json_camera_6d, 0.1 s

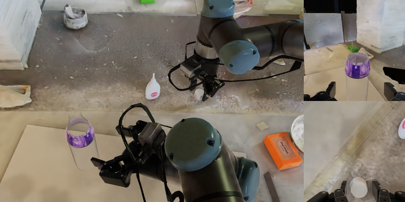R 146 -27 975, -3 63 78, -65 -60 46, 50. L -100 96 684, -81 -11 58, 49 -67 56, 87. Camera 748, 3 -63 -78
{"right": {"position": [0.146, -0.027, 0.975], "rotation": [-0.755, 0.496, -0.428, -0.655, -0.601, 0.459], "gripper": 0.050}, "left": {"position": [-0.100, 0.096, 0.684], "rotation": [-0.322, -0.737, -0.595, 0.494, -0.667, 0.558], "gripper": 0.087}}

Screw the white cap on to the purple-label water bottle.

{"right": {"position": [0.147, -0.023, 0.979], "rotation": [-0.758, 0.494, -0.427, -0.652, -0.602, 0.461], "gripper": 0.046}, "left": {"position": [-0.100, 0.096, 0.683], "rotation": [-0.322, -0.736, -0.596, 0.493, -0.667, 0.559], "gripper": 0.087}}
